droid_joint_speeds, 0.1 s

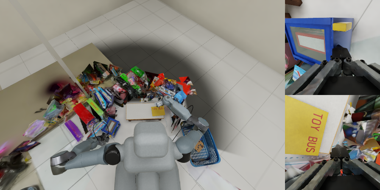R joints -18 50 -32 86 -31 -14 -58, 567 -160 224, 37 17 -91, 83 38 41, 0. L joints 117 -11 -22 -101 33 0 2, 250 414 130, 45 -21 -87, -79 36 -50, 0. Camera -85 35 1647, 47 -1 -88, -3 -100 -1

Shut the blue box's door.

[-0.02, 0.01, -0.01, -0.03, 0.00, 0.01, 0.02, 1.00, 0.08, 0.04, -0.03, -0.01, -0.03, 0.02, -0.03, 0.99]
